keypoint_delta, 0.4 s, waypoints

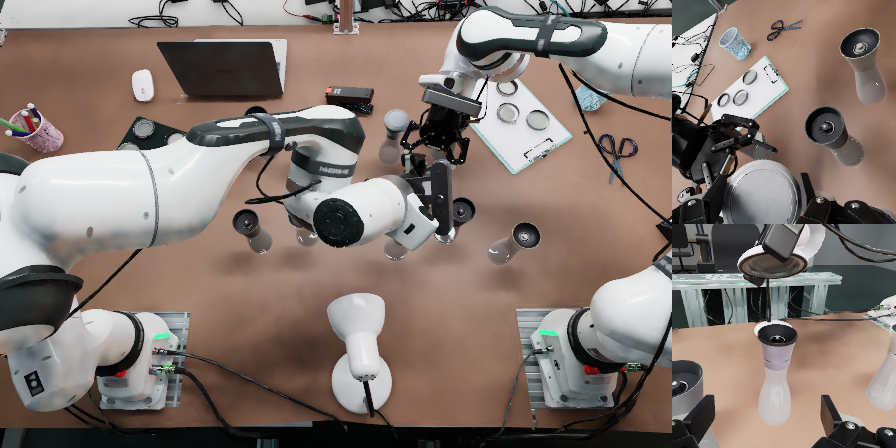R 185 847 404, -33 37 -87, -94 -5 33, 89. L 171 750 334, 53 71 48, 9 51 -86, 63. Camera 1044, -2 95 32, 100 2 0

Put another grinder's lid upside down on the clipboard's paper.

R545469536475421484490415495 L520499523517448566539465478
